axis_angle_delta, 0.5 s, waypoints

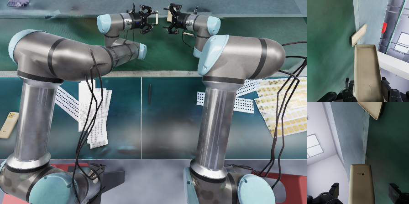R 873 -53 137, 59 74 -33, -50 2 -87, 87. L 845 -2 155, 53 -78 -33, 50 -2 87, 52. Camera 76 0 769, 39 1 -92, 1 -100 -1

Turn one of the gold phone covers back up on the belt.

right position: 0.2 0.3 -0.1; gripper: 8.2
left position: -0.2 -0.1 0.2; rotation: -0.81 0.00 -0.59 0.5; gripper: 1.2
